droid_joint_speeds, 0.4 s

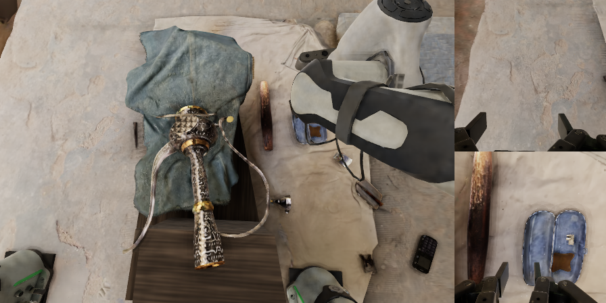R joints 22 14 -16 -126 6 138 -10, 546 -412 120, -1 0 -100, 20 -98 -1, 35. L joints 4 -64 7 -162 2 125 7, 345 528 381, 46 -1 -89, 0 -100 1, 88. Camera 297 -196 685, 20 3 -98, 5 -100 -2

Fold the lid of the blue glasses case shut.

[0.02, 0.06, 0.00, -0.01, 0.04, 0.06, 0.11, 0.60, 0.00, 0.00, 0.00, 0.00, 0.00, 0.00, 0.00, 0.00]
